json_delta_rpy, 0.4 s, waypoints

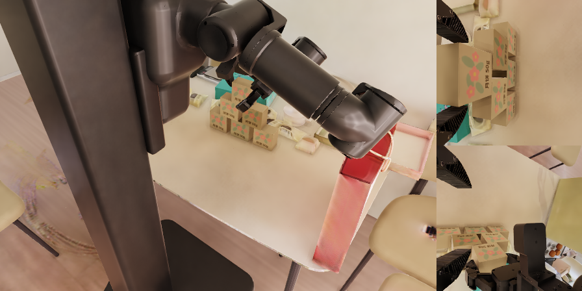R 294 -77 302, 19 63 -75, 95 7 30, 99. L 443 23 226, 26 2 -97, -8 100 0, 101. Camera -519 -587 905, 61 47 -65, 61 -79 0

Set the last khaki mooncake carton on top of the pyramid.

{"right": {"position": {"x": 0.3, "y": 0.1, "z": 0.3}, "rotation": {"roll": 0.0, "pitch": -0.1, "yaw": 0.0}, "grip": 0.93}, "left": {"position": {"x": -12.1, "y": 6.6, "z": 59.3}, "rotation": {"roll": -2.1, "pitch": 1.3, "yaw": 4.6}}}
